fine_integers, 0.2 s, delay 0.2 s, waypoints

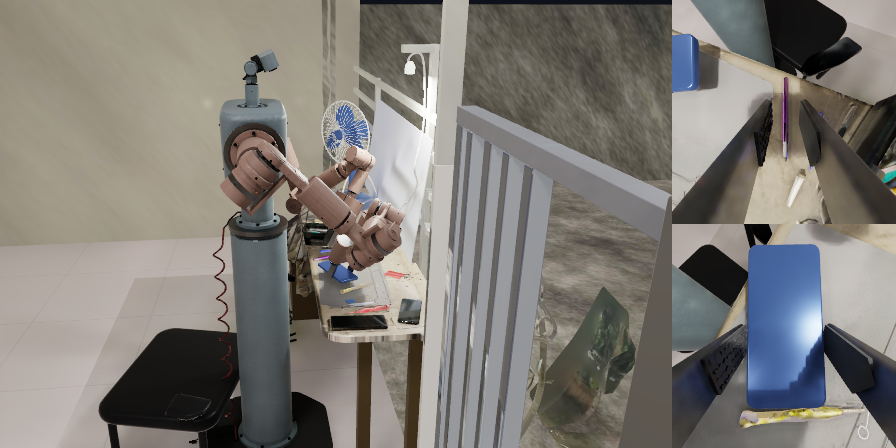R 267 35 42, -24 48 -85, 91 41 -2, 71. L 255 251 66, -47 -17 -87, -34 94 0, 25. Camera 1 -1767 875, 13 93 -34, 99 -14 0
26725,3528,4181,-14366,-22041,-3886,7073,25459,25123,6580,4577,-25874,1183,2527

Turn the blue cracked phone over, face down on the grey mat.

27331,3335,3967,-14226,-22615,-3809,5478,25415,25144,6551,4631,-25868,1159,2484
